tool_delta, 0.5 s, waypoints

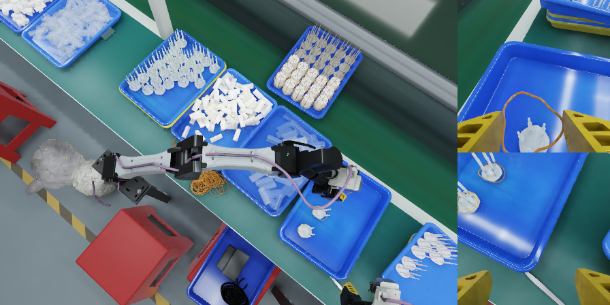R 347 788 -151, 10 77 63, 99 0 -15, 62. L 341 818 118, 81 50 -29, -33 0 -94, 44. Camera 947, 0 96 26, 100 0 0

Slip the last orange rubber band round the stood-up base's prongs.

R500500500500500500501 L477501512500499500496
